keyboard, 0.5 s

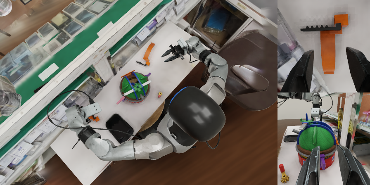R 125 760 360, -87 -5 -49, -49 -1 87, 21. L -261 848 83, 0 100 2, 47 2 -88, 41. Camera 919, 0 97 24, 100 0 0

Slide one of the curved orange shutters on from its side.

R> x1 L> a1 f4 s1 k1 q1
